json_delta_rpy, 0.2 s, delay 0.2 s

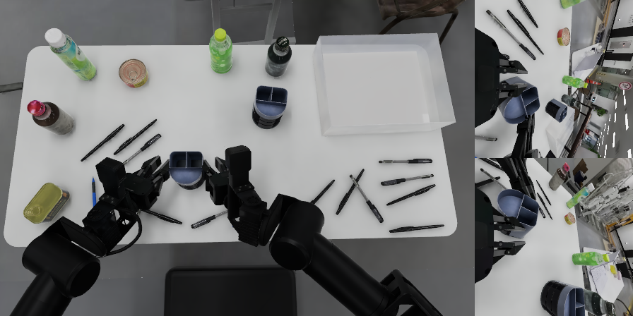R 457 40 78, 65 38 -66, 25 -92 -29, 25. L 462 165 81, 73 -45 -52, -38 -89 24, 24. Camera 302 6 847, 22 -4 -98, -4 -100 3

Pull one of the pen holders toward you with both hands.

{"right": {"position": {"x": -5.4, "y": -9.6, "z": 9.7}, "rotation": {"roll": -0.2, "pitch": -0.1, "yaw": 0.1}, "grip": 0.25}, "left": {"position": {"x": -5.4, "y": 9.1, "z": 9.0}, "grip": 0.24}}
